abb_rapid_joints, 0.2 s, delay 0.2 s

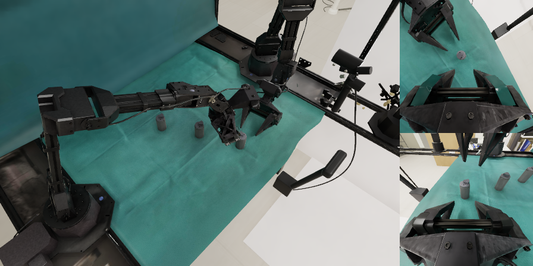R joints 48 20 61 43 -63 -6, -178 -134 37, -12 93 -34, 99 13 0, 59. L joints -17 19 1 -7 47 19, -170 -24 117, -21 -35 -91, -84 54 -2, 53. Camera -445 408 775, 42 -44 -80, -73 -69 0
T_ROB_R: MoveAbsJ [48.4,20.0,61.3,43.2,-63.2,-6.2], vmax, fine, tool0;
T_ROB_R: g_MoveTo 59.0;
T_ROB_L: MoveAbsJ [-16.8,19.1,0.5,-7.0,46.8,18.9], vmax, fine, tool0;
T_ROB_L: g_MoveTo 53.2;

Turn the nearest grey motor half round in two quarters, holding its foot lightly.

T_ROB_R: g_MoveTo 59.8;
T_ROB_L: MoveAbsJ [-16.2,25.5,-10.4,-7.2,53.7,22.2], vmax, fine, tool0;
T_ROB_L: g_MoveTo 53.7;
